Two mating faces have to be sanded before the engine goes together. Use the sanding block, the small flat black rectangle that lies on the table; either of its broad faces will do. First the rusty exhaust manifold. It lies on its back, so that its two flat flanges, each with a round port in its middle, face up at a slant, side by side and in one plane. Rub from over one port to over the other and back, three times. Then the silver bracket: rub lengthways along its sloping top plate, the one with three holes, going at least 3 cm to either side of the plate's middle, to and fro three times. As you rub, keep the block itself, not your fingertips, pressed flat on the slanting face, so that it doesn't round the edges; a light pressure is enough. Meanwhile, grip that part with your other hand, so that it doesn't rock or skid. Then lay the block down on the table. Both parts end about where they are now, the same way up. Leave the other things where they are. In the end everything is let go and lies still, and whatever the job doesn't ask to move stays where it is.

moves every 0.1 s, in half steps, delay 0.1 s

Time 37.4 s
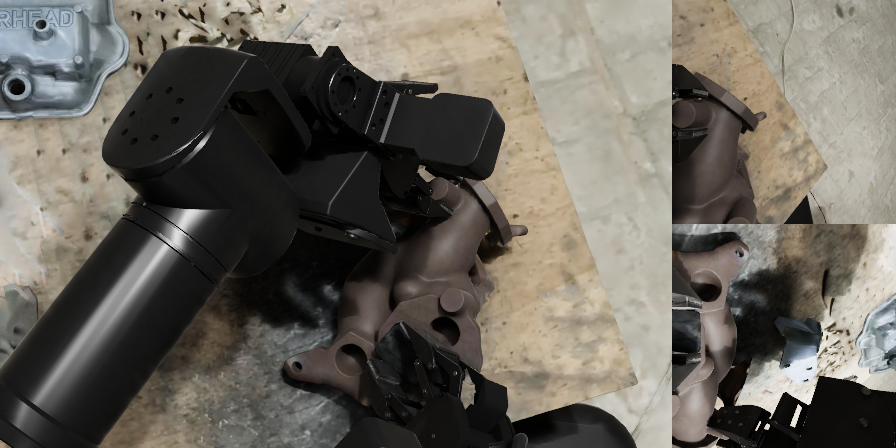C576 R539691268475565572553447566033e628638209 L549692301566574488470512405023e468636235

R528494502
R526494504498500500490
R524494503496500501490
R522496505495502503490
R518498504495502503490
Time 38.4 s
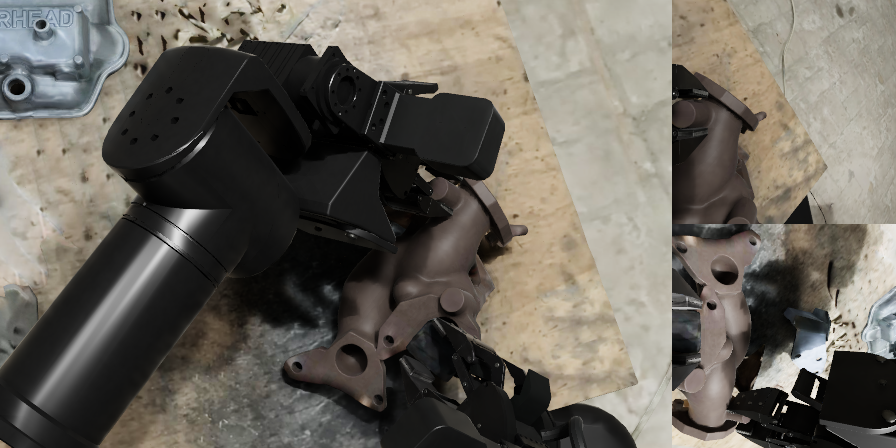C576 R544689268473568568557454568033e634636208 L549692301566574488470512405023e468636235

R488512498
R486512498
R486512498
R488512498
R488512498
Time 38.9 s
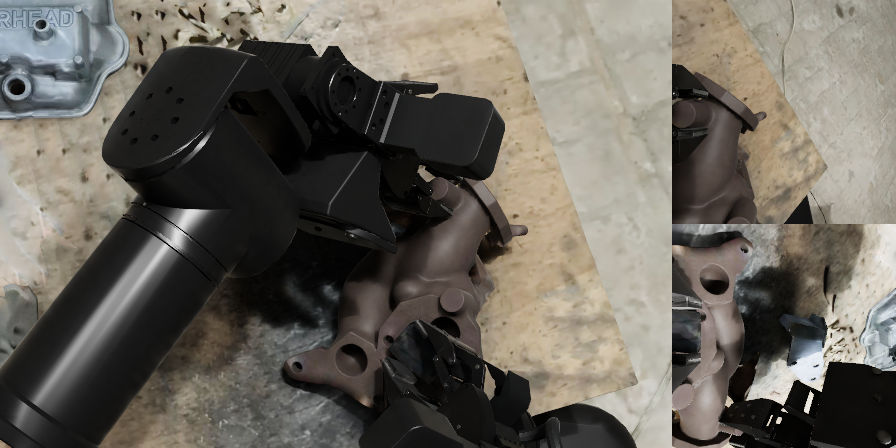C576 R541690268473568568557454568033e631637208 L549692301566574488470512405023e468636235

R486512496
R486512496
R486512496
R486512498
R486512498
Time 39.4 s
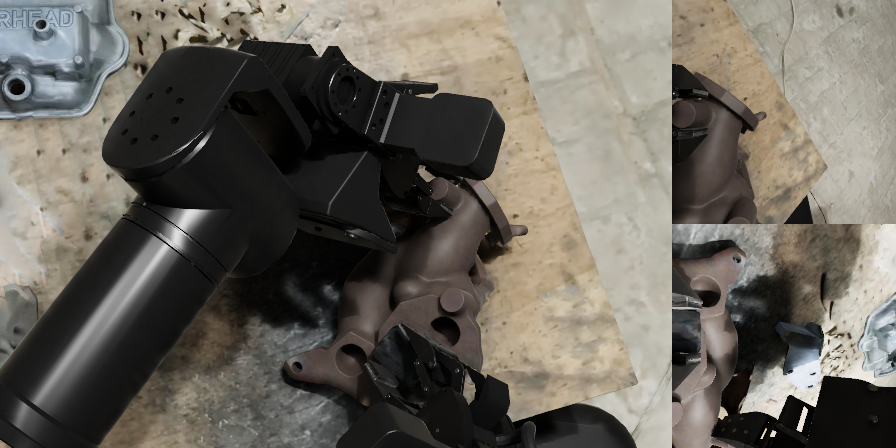C576 R537692267473568568557454568033e627638208 L549692301566574488470512405023e468636235

R488512498
R488512496
R488512496
R486512496
R486512498
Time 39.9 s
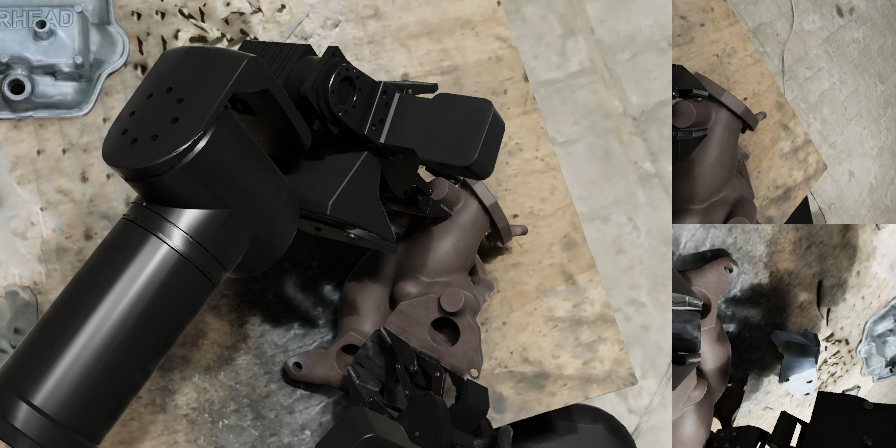C576 R533694266473568568557454568033e624639208 L549692301566574488470512405023e468636235

R486512498
R486512498
R486512498
R488512498e492504511
R488510498e492502511
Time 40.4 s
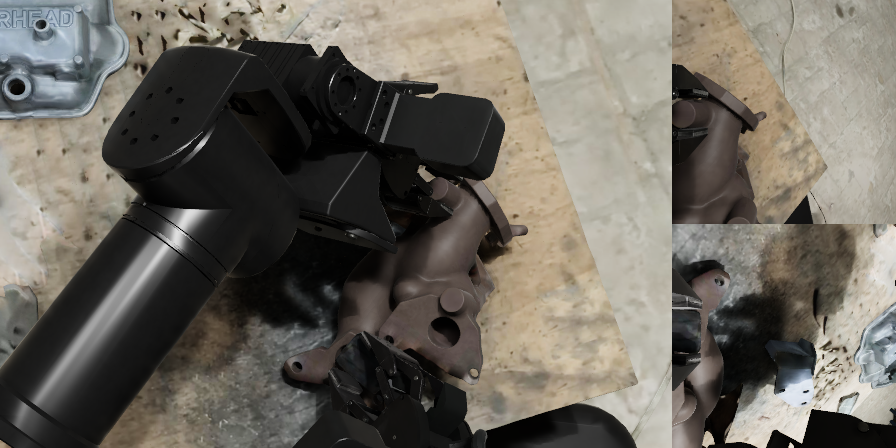C576 R530696266473568568557454568033e621640208 L549692301566574488470512405023e468636235

R488510498
R492510499
R492510499
R490510499
R492510497503498496490
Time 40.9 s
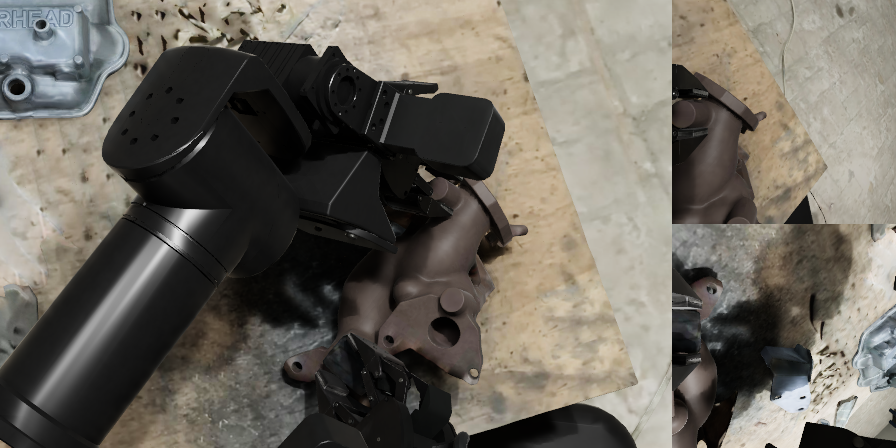C576 R527697266473568568557454568033e619641209 L549692301566574488470512405023e468636235

R494510497505498493490
R500506498
R504504501
R506502501
R506504501
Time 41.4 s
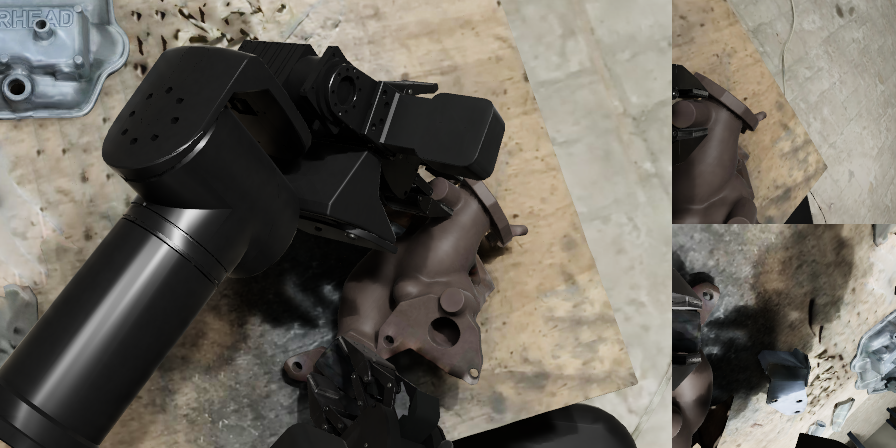C576 R526698265474567570555451568033e617641209 L549692301566574488470512405023e468636235

R504504501
R504504501
R504504501
R504504501
R504504501
R504504501
R504502501
R504502501
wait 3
R500500500 L500500500500500500540
R498496498 L500500500500500500540
R498492498 L485492504500500500540
R496490497 L473484508500500500540
R492488497 L454474514501486496532
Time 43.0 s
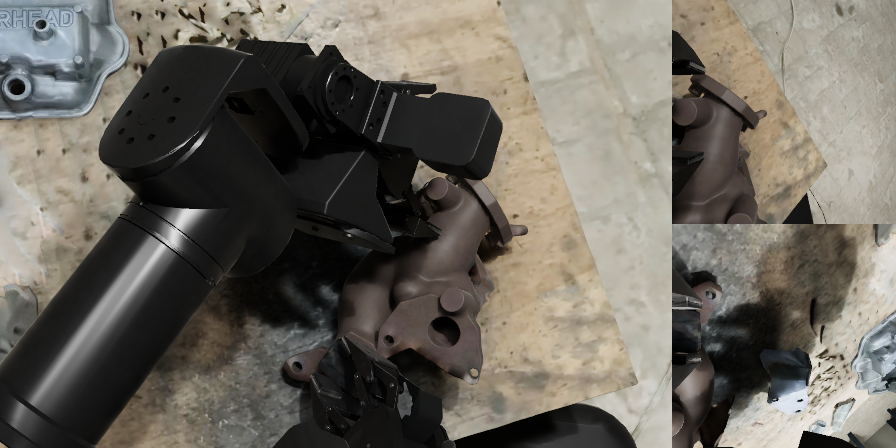C576 R527698265474567569555451568033e617641209 L547691301566574487469511406065e467636234

R489484494 L445468515501474490521
R490476503497504508490 L438472510502466486508
R488466510496506516490 L438474510500464484500
R501456535491512523490 L439480504500466486500
R513450550488516527490 L439482502502466488500
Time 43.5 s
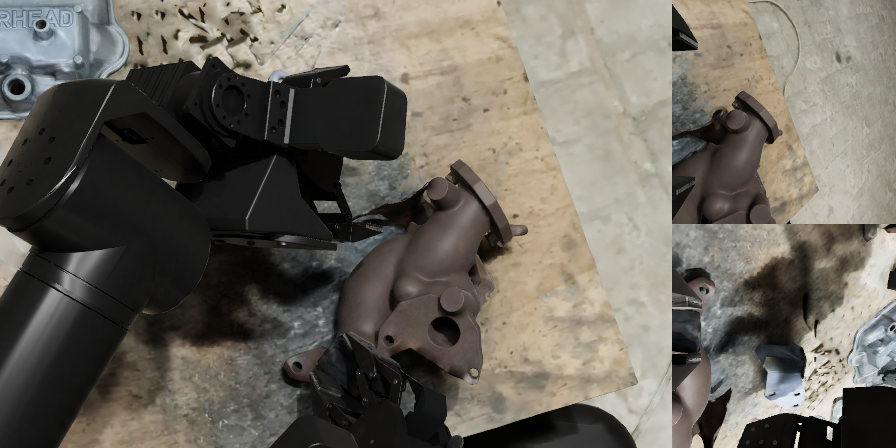C576 R527693266472569567560458568033e618641209 L532684304575566507497514401091e459635222

R514458546493514521490 L458488498501478490500
R505478523498506512490e512498514 L480494499501490496500e495498479
R506480527494508515490e514498514 L472494500501484494500
R513466554491514523490 L452494497501474490500
R512464556493514521490 L454500494499478492500
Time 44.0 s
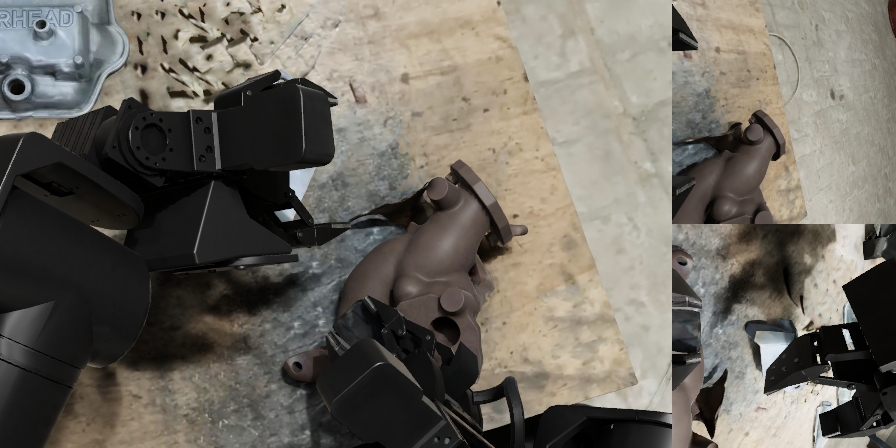C576 R530686276468569565572473564033e622640209 L523682303577560522517514402091e456634210

R512472556491514521490 L455500492499478490500
R510476560488516527490 L449500491502472488500
R510476558493514521490 L457506490499476492500
R506480557493514521490 L461510487499478490500
R501484565488516527490 L456512486502472488500
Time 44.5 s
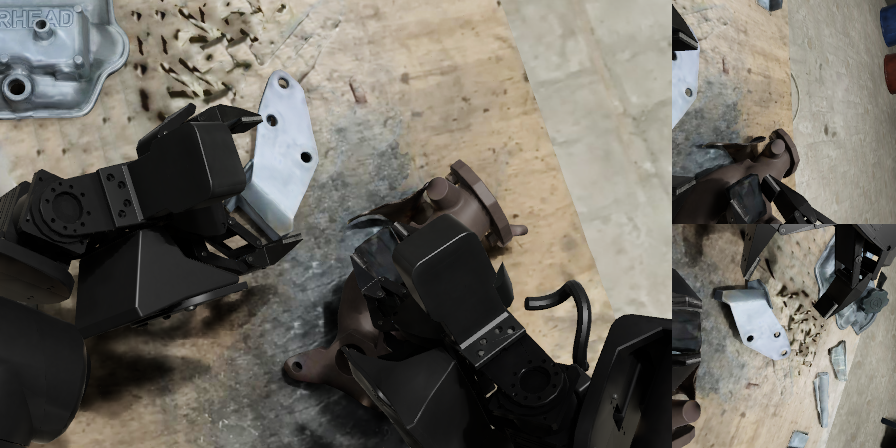C576 R533682287463569563581490558033e622640210 L514683301576554535535512407091e456633198

R504486559493516521490e491504519 L460518482499476492500
R499492563491516521490e488504527 L466526481499476492500
R492498570488514525490 L466532483502472488500
R497494564493514519490 L473534480497478490500
R492500559493514521490 L482538483497478492500
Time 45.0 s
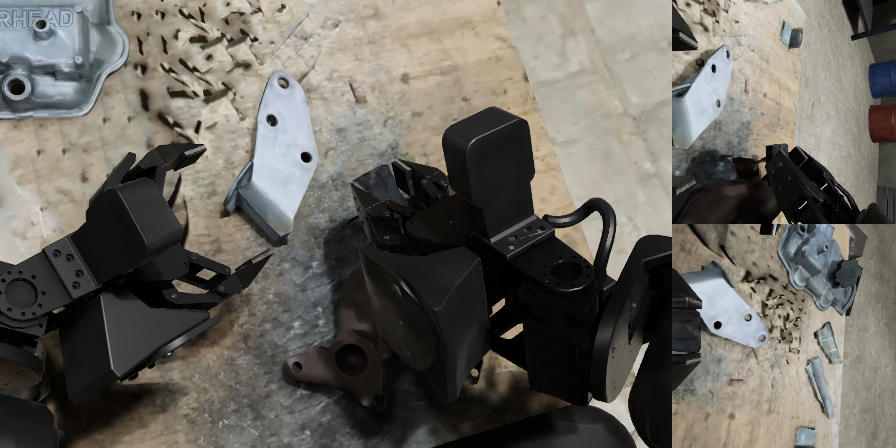C576 R533682302458567561587511548033e619641215 L505688297571547552555508417091e461632187

R479508564488516527490e477504535 L488544486501472490500
R486506557491514519490e487502539 L492542483499478490500
R484510558496512516490 L500538488497480492500
R471516561493512519490 L504534499499478492500
R475514547494508515490e484498542 L509530493499484494500e506500497
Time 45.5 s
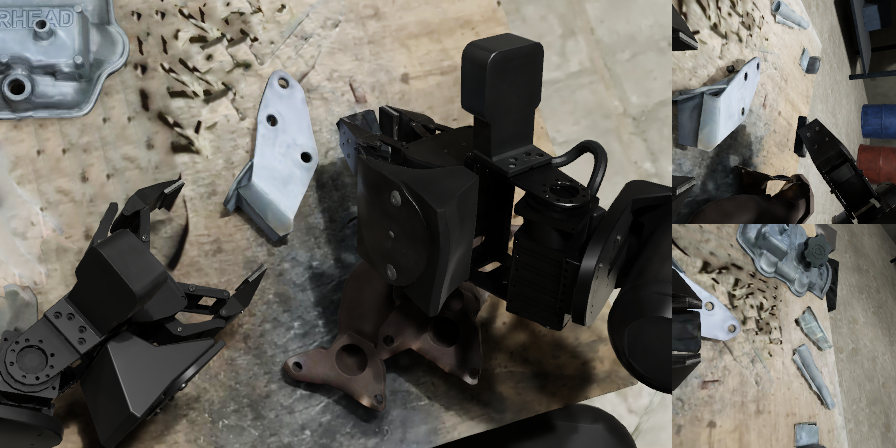C576 R530685315453565560588529537033e614641222 L504697295563541566571503430091e468633182

R473514547497504508490e493494553 L507524495499490496500e492498503
R471520548 L508518497500494498500
R470518542 L510516499500496498500
R469510534 L506508501
R472510526e496490544
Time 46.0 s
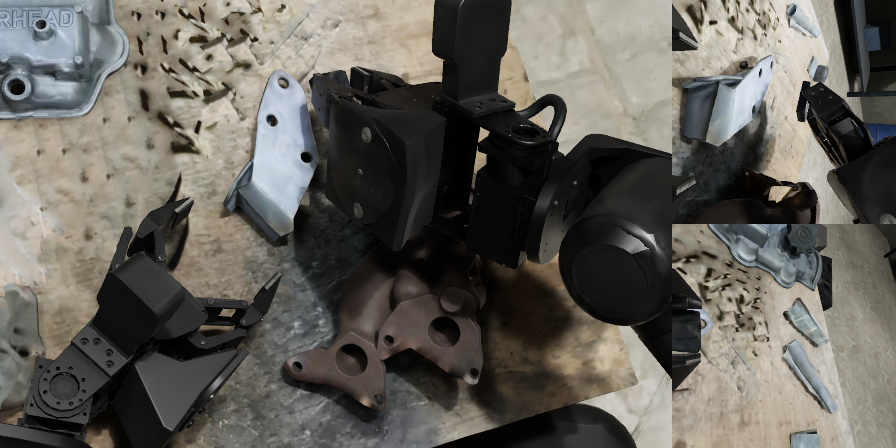C576 R524692326452565560588534534033e609640233 L506702294559540570576500435091e469633182

R475508521e502488543 Le479494505
R481506518 Le475494505
R486502512
R483500508
R481498507e505492525
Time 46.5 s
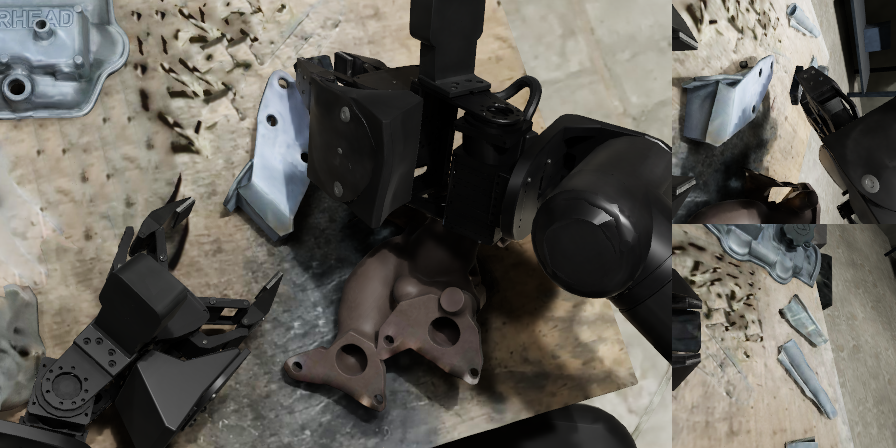C576 R522694330453565560588534534033e608638240 L506702294559539570576501435091e467633183

R483500508e508490529
R486500510
R489502509
R485500506 Le488496502
R486494502e500494514 Le488496502
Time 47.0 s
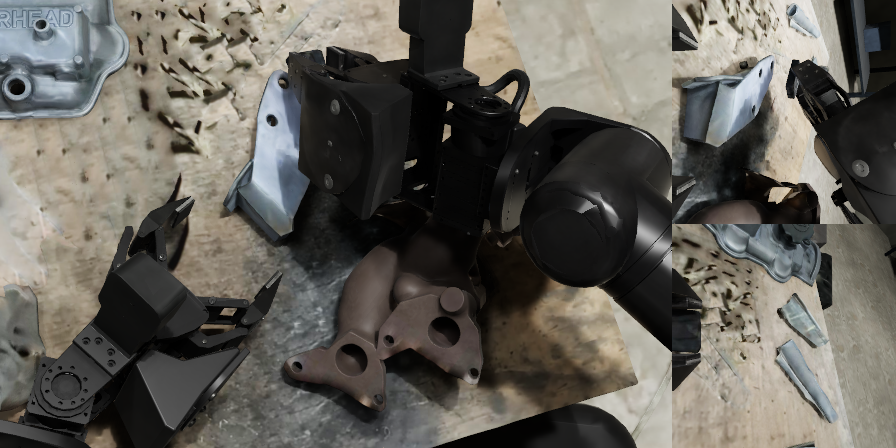C576 R520696332453565560588534533033e609637244 L506702294559539571577501436091e467633183

R488492500e504494513
R492494501
R494496501
R492494499
R492494499
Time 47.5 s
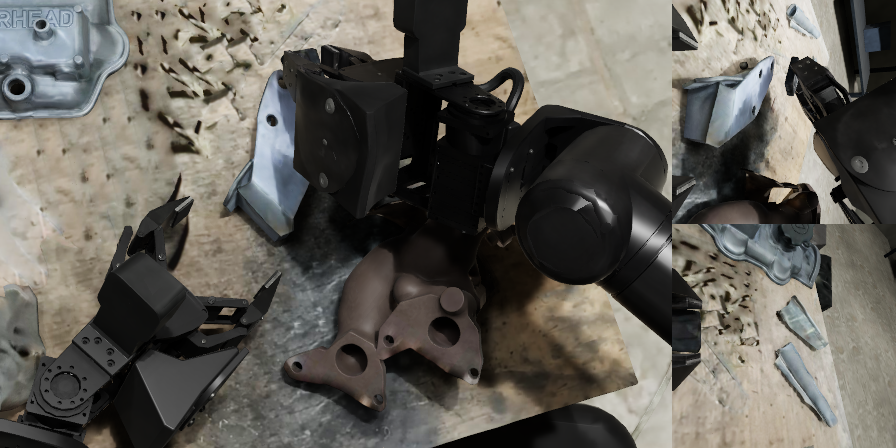C576 R519696332452564560588534534033e609636245 L506702294559539570576501435091e465632183

R492494499
R492494499
R492494499
R492494499
R494494499
R496496499
R496498499
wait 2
R496502499 L509506509
R494506499 L515510520
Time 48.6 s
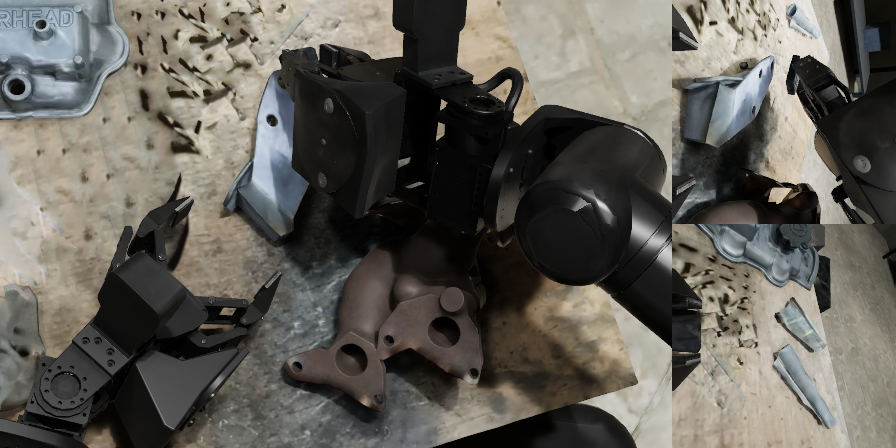C576 R519695332452564560588534534033e609636245 L506703294559539570576501435091e466633184

R494510499 L521512525
R494512497 L519514523
R494510497e506494515 L516512516
R496506499e509492519 L510508512
R500506502 L509506509
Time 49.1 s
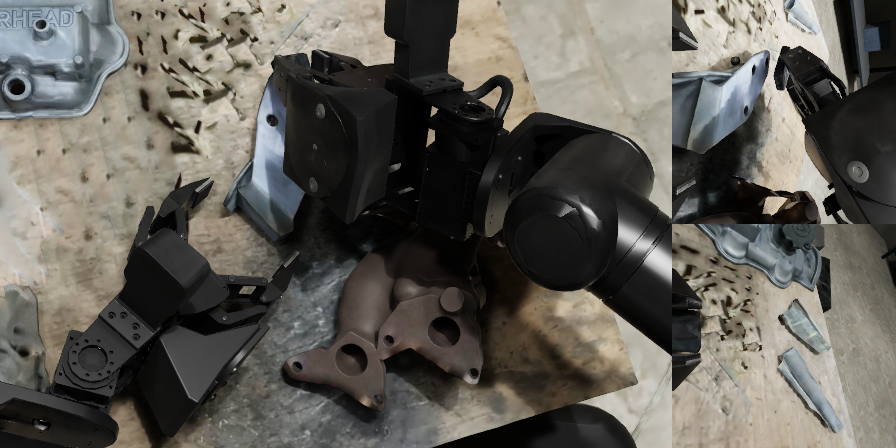C576 R517698331451564560587535534033e608636246 L510705299559539570576501435091e468636189

R502506502 L507506509e492502513
R500506500 L507506509e490502515
R498504500 L507506507
R496502499e506494513 L507504505
R496502499e506492515 L505504505
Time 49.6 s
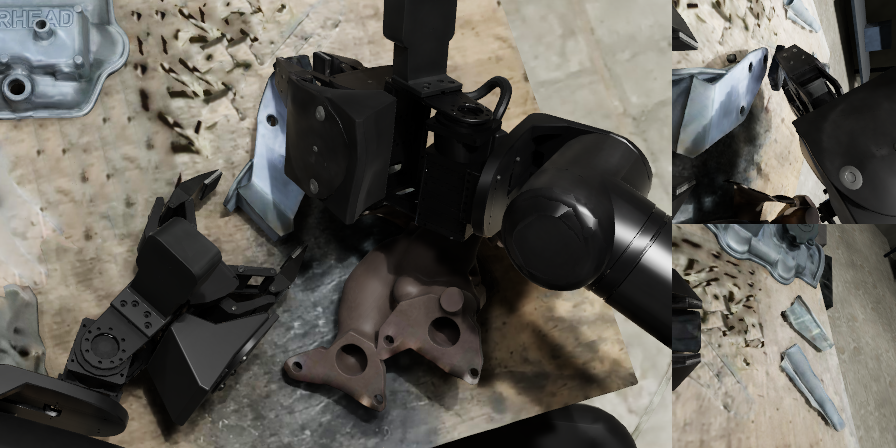C576 R517699331452564560588535533033e608635247 L512706301559539570576501435091e467636191

R500506500 L507506507
R504506501 L505504505
hold
hold
hold
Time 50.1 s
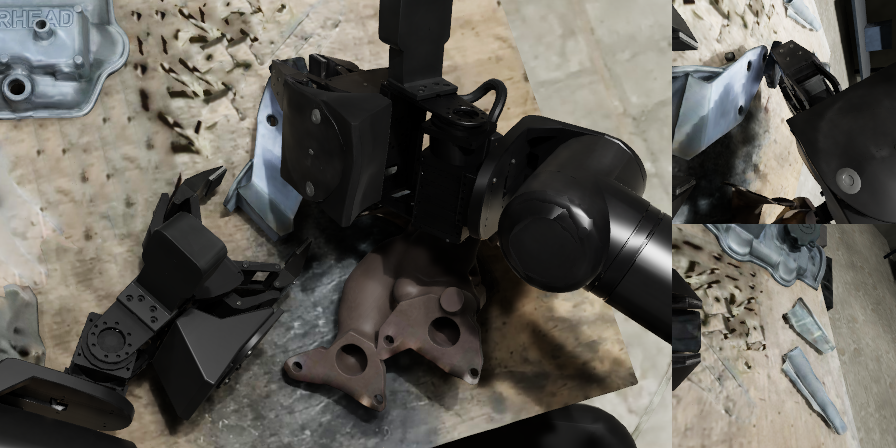C576 R517699331452564560588535534033e609635249 L513707302559539570576501435091e468637192

L500500500500500500460
L500500500500500500460
L500500500500500500460
L500500500500500500460
L500500500500500500460
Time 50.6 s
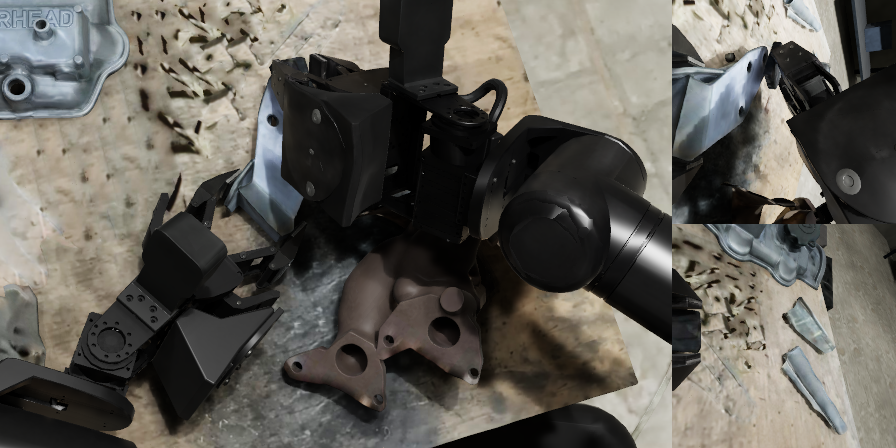C576 R517699331452564560588534534033e609635249 L513707302559539570576501436066e468637192

L500500500500500500460
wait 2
R498504500
R496510499
R496508499
R494506497
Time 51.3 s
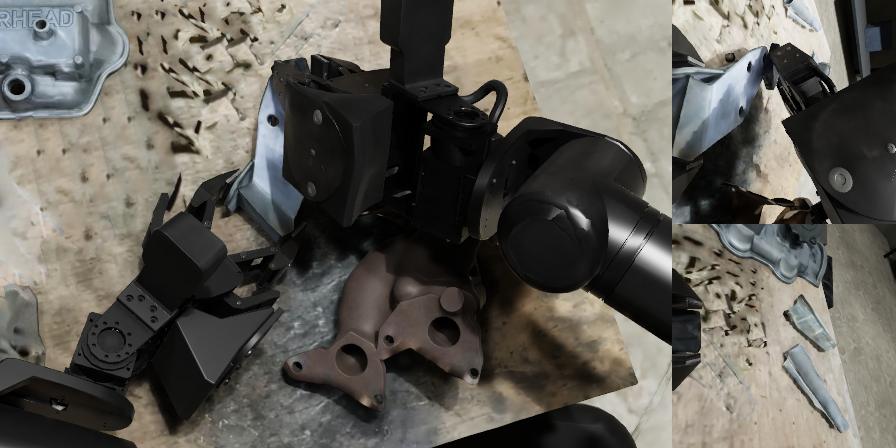C576 R517701331452564560588534534033e609634249 L513707302559539570576501436066e468637192

R494506499
R494506497e500494512
R494504497e502492514 Le487496504
R496504497 Le487496504
R500508500
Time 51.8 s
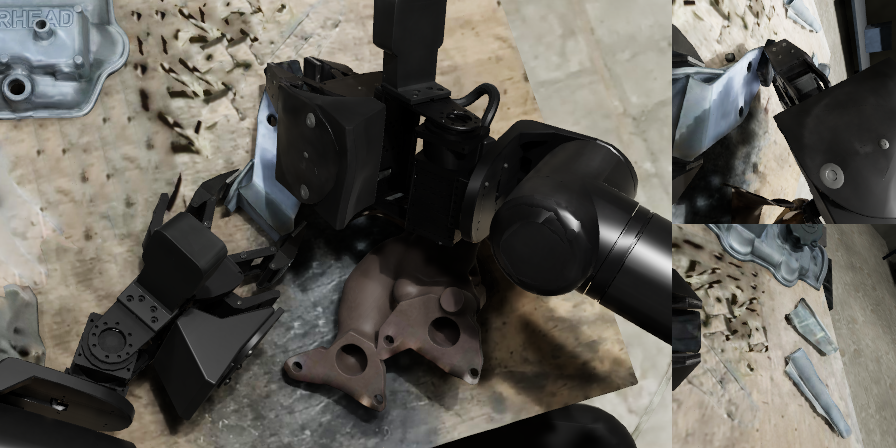C576 R516701331451563560587535534033e608634251 L513707302559539571577501436066e467637192

R500508498
R501508496
R501508496
R501508496e501496506
R501508496
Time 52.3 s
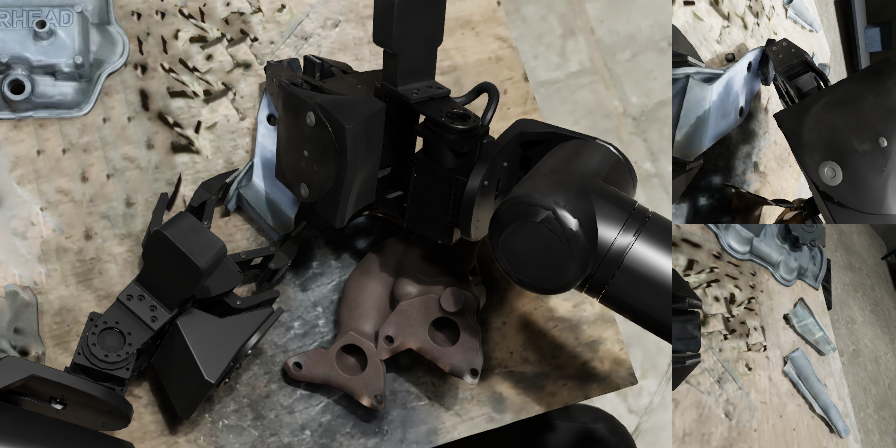C576 R516701331451563561587535534033e608633251 L512707302559539571577501436066e467636193

R501506496
R501508494
R503508494
R503508494
R501508494
R501508494
R503508494
R503506494
R501508494
R501508494
R503502496
R505496497
R505498497
R502498498
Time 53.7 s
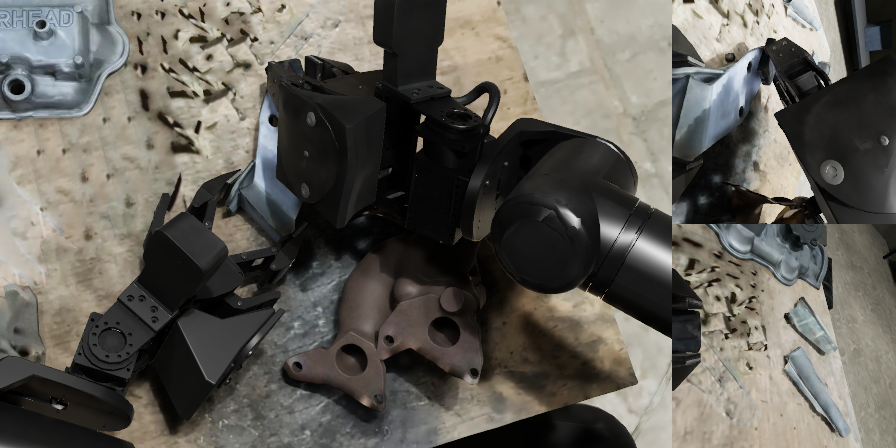C576 R516701331452563560587534534033e609633252 L513707302559539570576501435066e467636193

hold
hold
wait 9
R498506498
R498510498
R499508494499500504490
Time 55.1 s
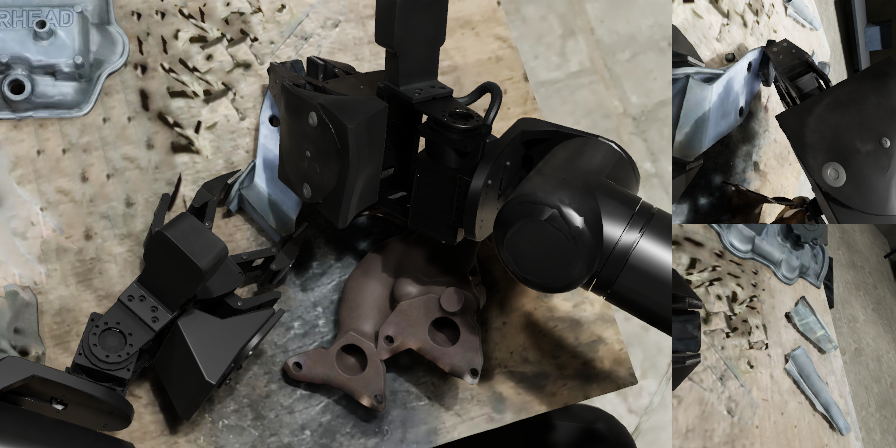C576 R517701331452564560588535534033e609633252 L513707302559539570576501435066e467636193

R497504490499500506490
R497502481
R497500477497498504490
R496500473e514500498
R496500473e514498500
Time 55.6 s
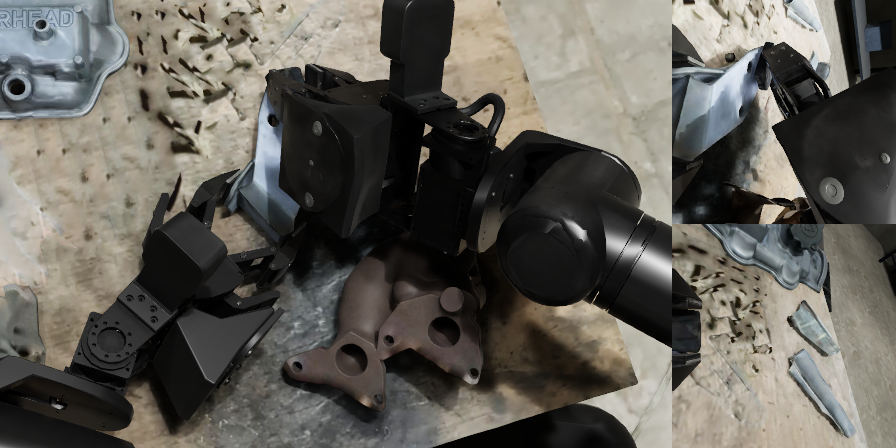C576 R516701328449562560586538533033e611634250 L513707302559539570576501435066e467636193

R494500471
R492500471
R492500471
R494500471
R494500469
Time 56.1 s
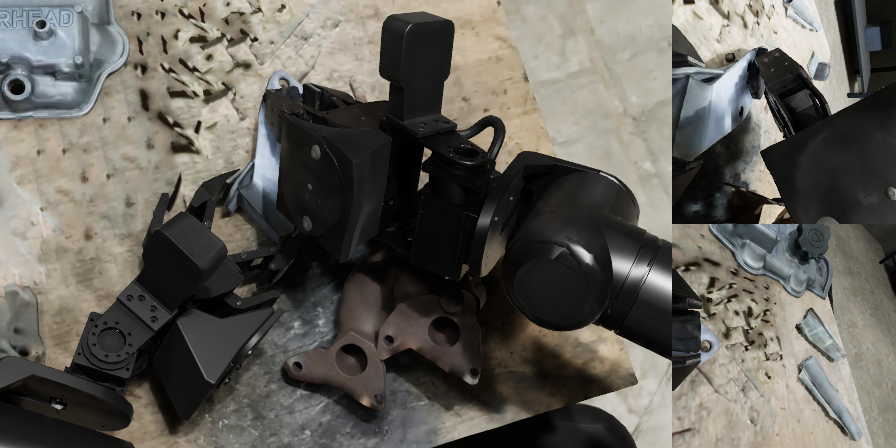C576 R515700323449562560586538533033e613634249 L513707302559539570576501435066e467636193

R494500469
R494500469
R494500469
R494500471
R494500471
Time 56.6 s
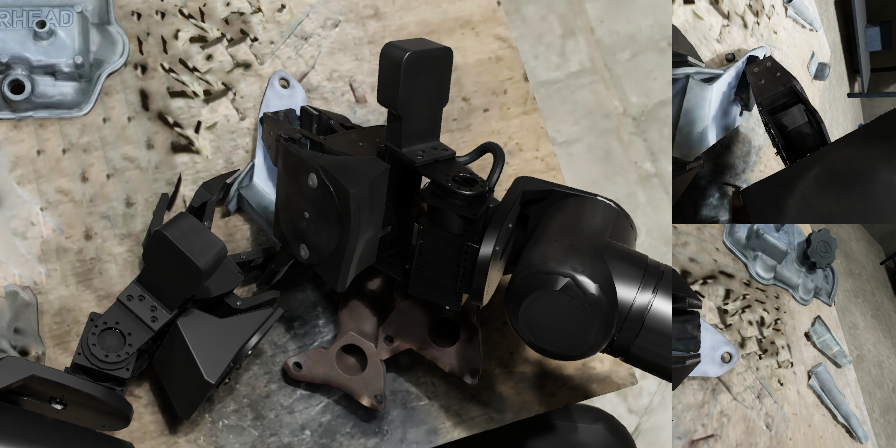C576 R515699318449562560586538533033e615635246 L513707302559539570576501435066e467636193

R494500469
R494500469e508500499
R494500469e508498499
R494500471
R492500471
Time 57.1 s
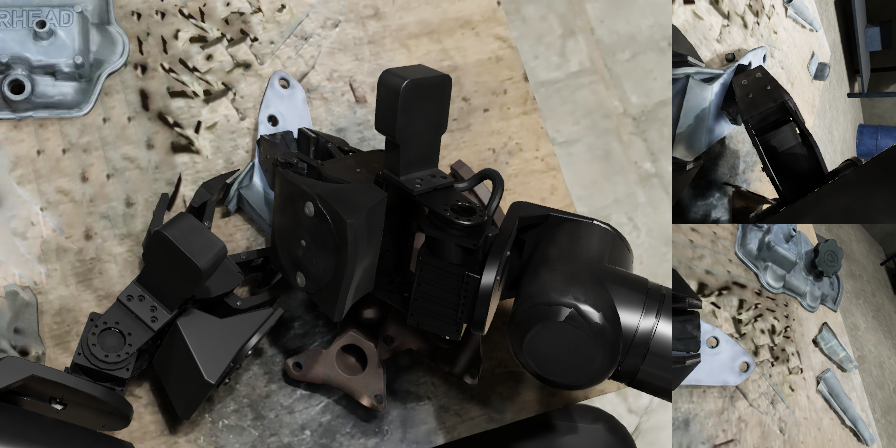C576 R514698312449562560586538533033e617635245 L513707302559539570576501435066e467636193

R494500473500500498490
R493502475501500494490
R493502479501498492490
R494502487503498492490
R493504493503496492490
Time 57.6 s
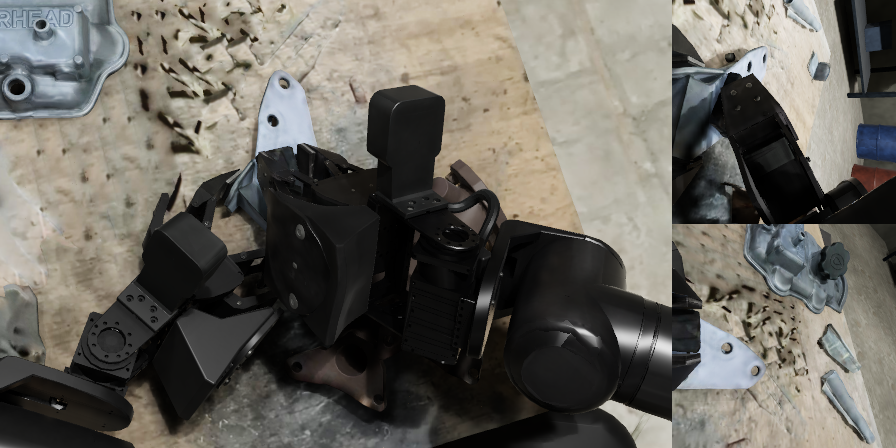C576 R514698309453563561588534533033e617636244 L513707302559539570576501436066e467636193

R494504499501496494490
R495506505501498494490
R497506510
R500508514
R502508516
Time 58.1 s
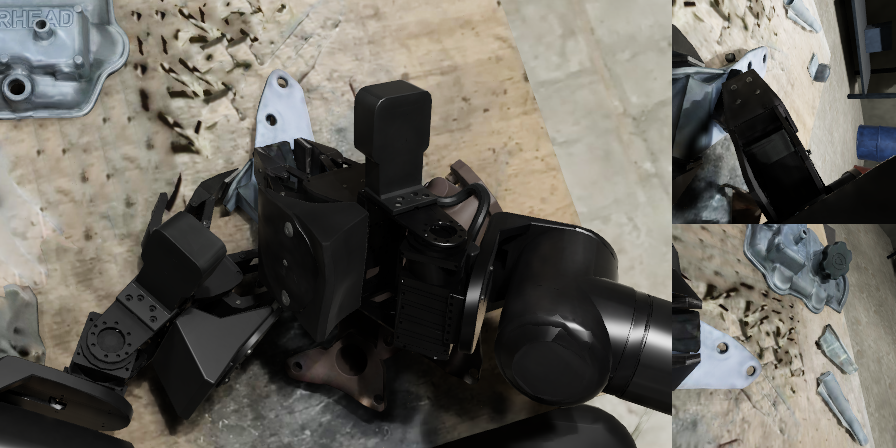C576 R513698310454564562589530535033e615635246 L512707302559539571577501436066e467636193

R504510517
R505510519
R505510519e498492518
R505510519e498492518
R505508519
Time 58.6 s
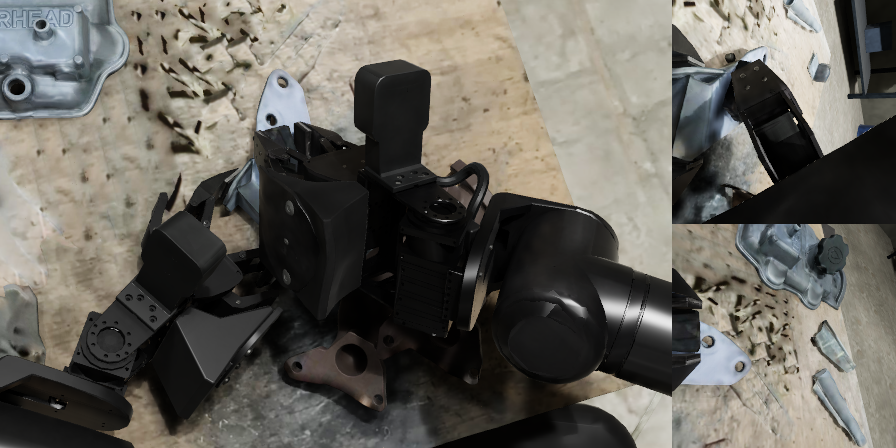C576 R514698314454564562589531534033e614634248 L512707302559539571577501436066e467636193

R504506517
R504508517
R503508519
R505508519
R505506519
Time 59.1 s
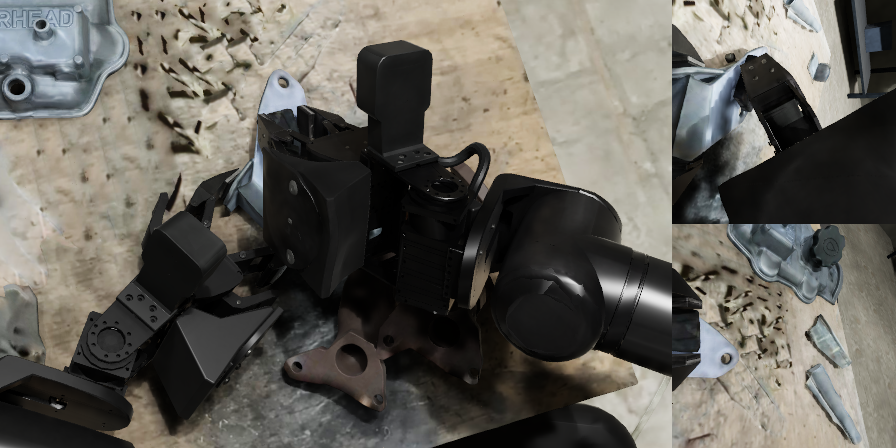C576 R514700319454564562589530535033e613633251 L513707302559539571577501436066e467636193

R503506519
R503506519
R501506518
R503506519
R503506519
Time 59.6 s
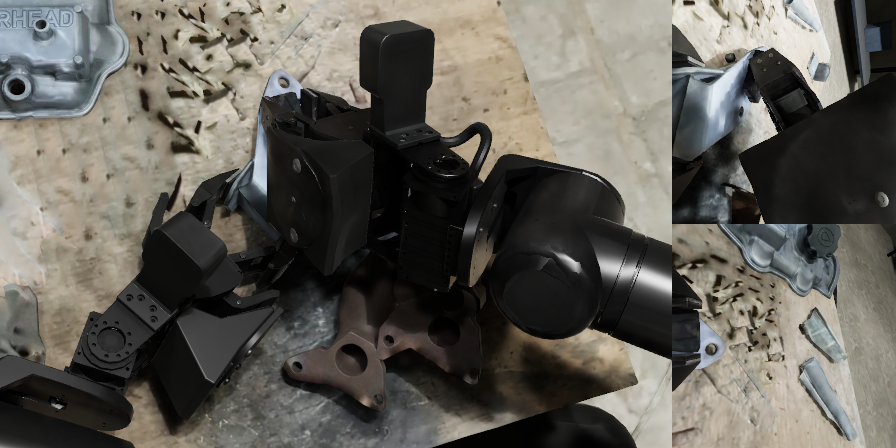C576 R515700323454564562589530535033e612633252 L513707302559539571577501436066e467636193

R500500500
R500500500
R497500495
hold
hold
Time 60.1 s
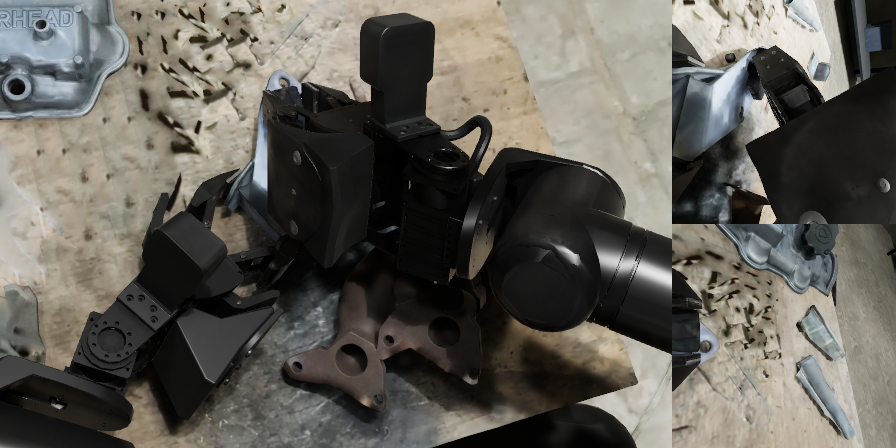C576 R515700324455564562589530534033e612632253 L513707302559539570576501436066e467636193

R498500498500498500514
R498500498500498500508
R500502498500500500506
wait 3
R500498500499500504500
R500498500497498506500
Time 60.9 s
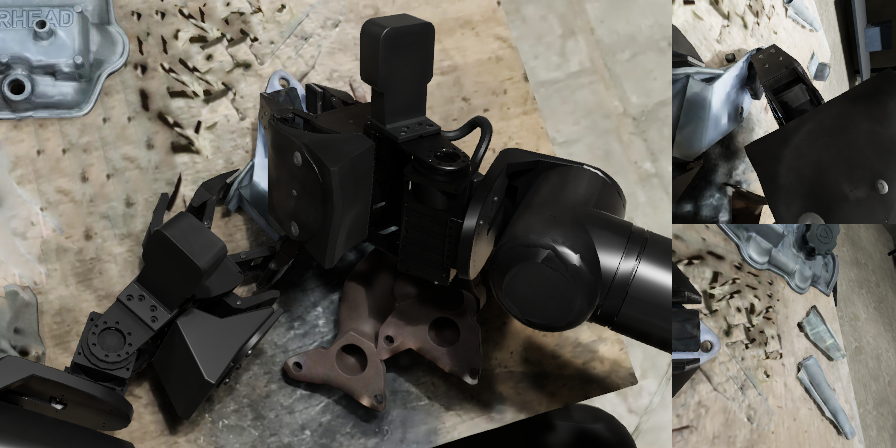C576 R515700324454564561589531535040e612632253 L513707302559539570576501436066e467636193

R502500500497500506500
R503496505499500506500
hold
R504500503
hold
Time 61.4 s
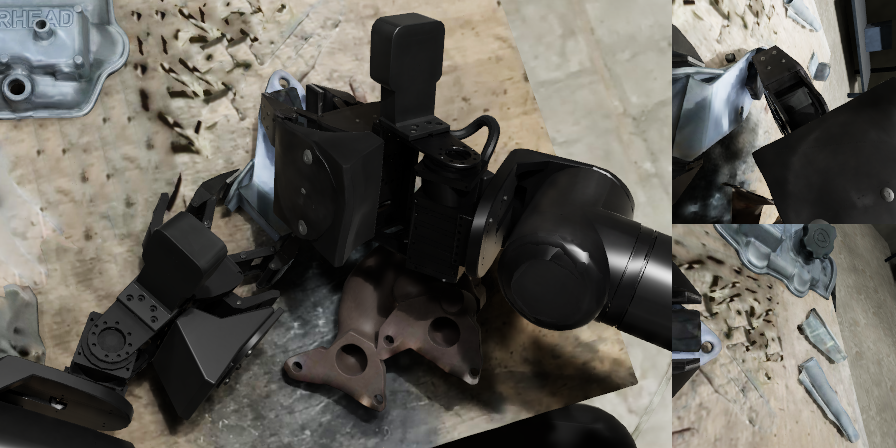C576 R515700324451563560587534535040e613632252 L513707302559539570576501436066e467636193

hold
hold
hold
R500496502
R502496502
R502496502
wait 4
R500500502498500500461
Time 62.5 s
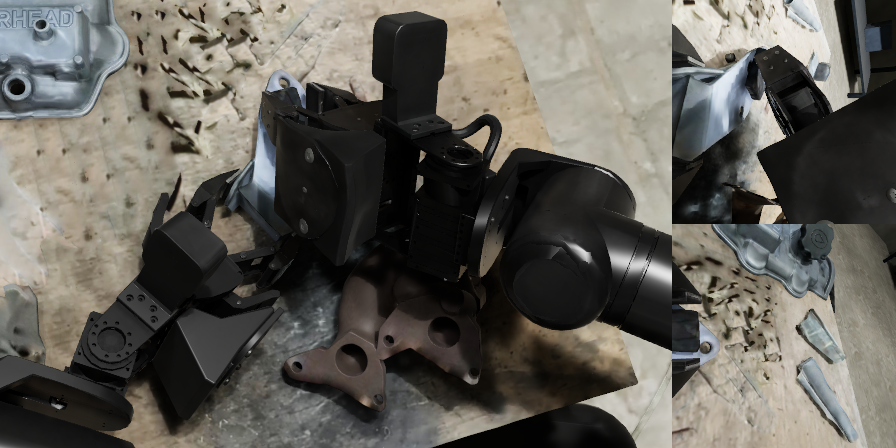C576 R516700324451563560587534535040e613632252 L513707302559539570576501436066e467636193

R500500500498500500461
R500500502500502500469
R500500500500500500469
R500500500500500500469
hold
